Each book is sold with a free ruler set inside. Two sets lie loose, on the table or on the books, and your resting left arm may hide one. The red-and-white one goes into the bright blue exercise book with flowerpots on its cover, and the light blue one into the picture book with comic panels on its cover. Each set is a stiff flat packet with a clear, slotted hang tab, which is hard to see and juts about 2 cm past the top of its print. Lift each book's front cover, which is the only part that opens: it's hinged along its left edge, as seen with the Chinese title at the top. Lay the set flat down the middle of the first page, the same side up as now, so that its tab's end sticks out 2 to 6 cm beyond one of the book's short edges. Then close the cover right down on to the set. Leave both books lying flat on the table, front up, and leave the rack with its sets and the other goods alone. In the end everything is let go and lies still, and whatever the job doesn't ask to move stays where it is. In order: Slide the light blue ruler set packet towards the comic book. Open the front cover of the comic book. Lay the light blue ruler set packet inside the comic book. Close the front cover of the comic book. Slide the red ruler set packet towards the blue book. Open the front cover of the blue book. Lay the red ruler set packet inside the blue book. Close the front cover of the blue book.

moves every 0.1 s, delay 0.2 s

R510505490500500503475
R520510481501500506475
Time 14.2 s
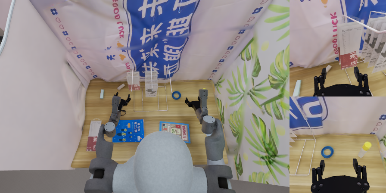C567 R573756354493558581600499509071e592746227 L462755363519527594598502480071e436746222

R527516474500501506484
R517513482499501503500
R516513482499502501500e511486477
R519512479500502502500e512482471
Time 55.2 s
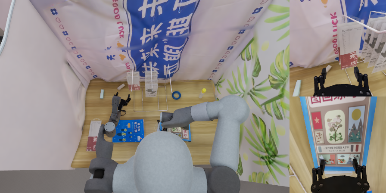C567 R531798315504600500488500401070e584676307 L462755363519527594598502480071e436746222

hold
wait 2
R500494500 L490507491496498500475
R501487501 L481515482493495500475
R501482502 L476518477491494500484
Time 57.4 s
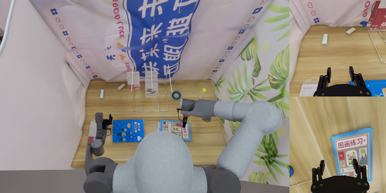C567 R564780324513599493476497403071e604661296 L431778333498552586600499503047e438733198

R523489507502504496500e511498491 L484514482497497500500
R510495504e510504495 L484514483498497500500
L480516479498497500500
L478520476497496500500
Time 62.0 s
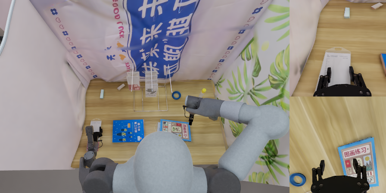C567 R574776326520598494469500405071e609661292 L411800317488557581599501514047e437729194

L514502519500502500500
L514502519
L508502511
L508502510500502500500
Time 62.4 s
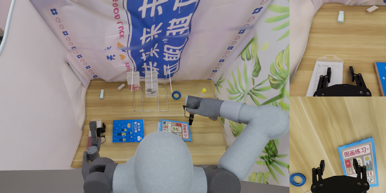C567 R574776326520598494469500405071e609661292 L416800324490557582599500512047e437732198

L508502511
L508502511
L505502506
L505502505499501499500
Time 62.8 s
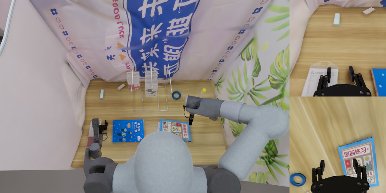C567 R574776326520598494469500405071e609661292 L419800329491557582599501510047e436735201

L505502506
L506502507
L506502507
L506502506500501500500
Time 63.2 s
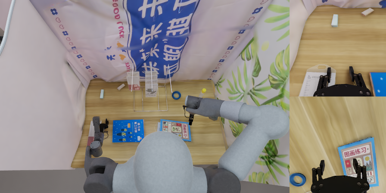C567 R574776326520598494469500405071e609661292 L421800331492557582600500509047e436736203

L505501506
L503501504
L501501502
hold
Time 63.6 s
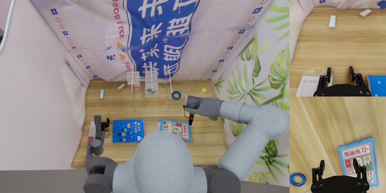C567 R574776326520598494469500405071e609661292 L422800333493557582600500508047e436737204

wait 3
L498491487499502500500
L495481474499504500500
L490481467500503501500
L490487466500502501500
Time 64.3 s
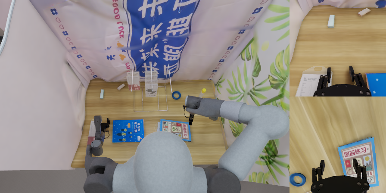C567 R574776326520598494469500405071e609661292 L422798330495558581600499506047e435735202

L494493477
L493494477
L492492471501501500500
L493496477
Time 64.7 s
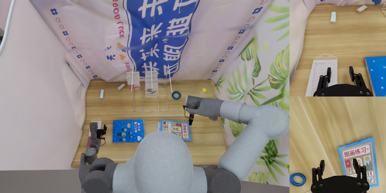C567 R574776326520598494469500405071e609661292 L419794319497558581600500503047e434726193

L494496477500501500500
L493494471
L493497478
L494498479500501500500
